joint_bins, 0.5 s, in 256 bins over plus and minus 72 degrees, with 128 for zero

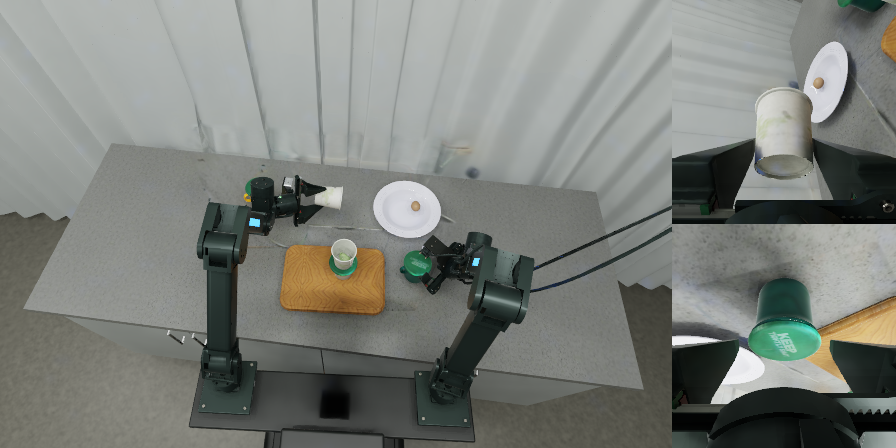R joints -16 103 44 -11 -31 -60, 333 -260 102, 37 42 -83, -75 66 0, 85. L joints -5 130 71 38 59 -83, 499 65 196, 41 -89 -22, -30 9 -95, 58. Camera -150 -9 1169, 50 3 -87, 5 -100 0

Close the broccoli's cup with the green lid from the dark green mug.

128 128 128 128 128 128 255 126 131 128 141 125 111 166
